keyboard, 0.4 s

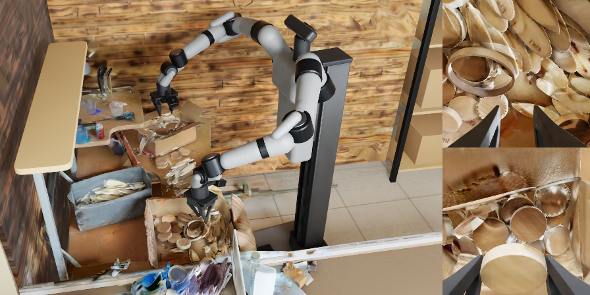R -237 1083 1847, 0 100 -4, -88 -1 -48, 48. L -63 1152 1276, 6 100 -5, 75 -8 -66, 27. Camera 1267, 0 56 83, 100 0 0

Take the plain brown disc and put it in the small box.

R> a11 f62 w8 i3 q2 j3 x44 L> d2 f16 s3 x1
